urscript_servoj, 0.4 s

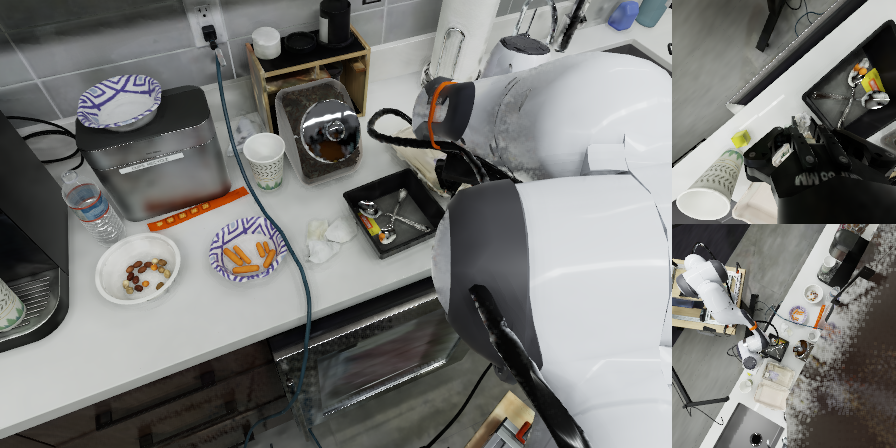R joints -25 18 -26 -113 13 130 1, 393 -461 77, 1 2 -100, 87 49 2, 26. Camera 166 107 758, 42 -41 -81, -69 -72 0
servoj([-0.4402, 0.3181, -0.4610, -1.9721, 0.2301, 2.2644, 0.0221])
rq_move(178)

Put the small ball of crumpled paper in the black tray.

servoj([-0.3241, 0.2253, -0.4496, -2.0497, 0.1329, 2.2707, 0.1259])
rq_move(255)
